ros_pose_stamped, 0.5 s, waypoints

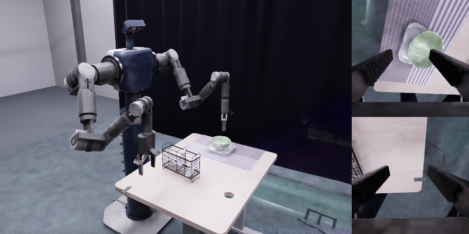R 453 -416 114, -5 1 -100, -4 -100 -1, 75. L 546 238 116, 11 -18 -98, 35 -91 21, 74. Camera 1173 -1250 781, -52 78 -34, 83 56 0
right_pose: {position: {x: 0.4526, y: -0.4159, z: 0.1144}, orientation: {x: -0.999, y: 0.021, z: 0.023, w: 0.005}}
right_gripper: {position: 0.0748}
left_pose: {position: {x: 0.5455, y: 0.2380, z: 0.1159}, orientation: {x: 0.977, y: 0.183, z: 0.036, w: 0.101}}
left_gripper: {position: 0.0737}

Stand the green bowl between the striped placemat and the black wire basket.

right_pose: {position: {x: 0.4509, y: -0.4184, z: 0.1144}, orientation: {x: -0.999, y: 0.021, z: 0.024, w: 0.005}}
left_pose: {position: {x: 0.5395, y: 0.2261, z: 0.1064}, orientation: {x: 0.979, y: 0.171, z: 0.026, w: 0.106}}
left_gripper: {position: 0.0721}
